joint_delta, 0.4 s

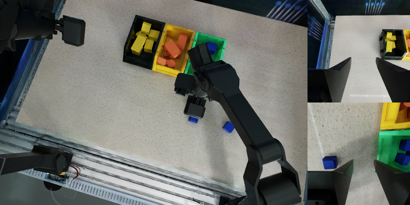R joints 31 116 92 -59 4 -56, 360 -103 76, 14 0 -99, 99 -5 14, 40. L joints 3 90 94 -60 2 4, 394 323 262, 56 -1 -83, -2 -100 0, 49. Camera 150 0 750, 19 5 -98, 26 -97 0

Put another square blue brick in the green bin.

R522414309537460535505 L500500500500500500501
